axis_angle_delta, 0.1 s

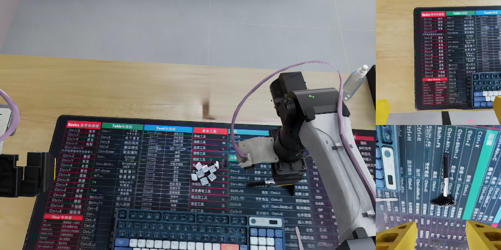R 364 -187 150, -2 -1 -100, 99 15 -2, 44. L 271 291 313, 47 -2 -88, 0 -100 2, 94. Camera 75 0 852, 47 2 -88, 6 -100 1

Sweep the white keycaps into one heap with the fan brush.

right position: -0.7 0.1 1.4; rotation: 0.94 -0.23 0.25 1.2; gripper: 4.5
left position: 0.0 0.0 0.0; gripper: 9.4
